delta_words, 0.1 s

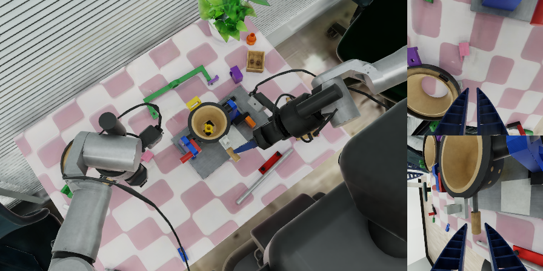R 101 1013 222, -69 69 -24, 55 70 45, 28. L -183 1003 164, 2 100 3, 77 0 -64, 12. Camera 1120, 0 97 25, 100 0 0

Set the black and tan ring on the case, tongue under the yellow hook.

R right 0 tipaway 0 open 1 L left 48 down 14 near 13 tipnear 1 ccw 4 tipleft 1 close 1
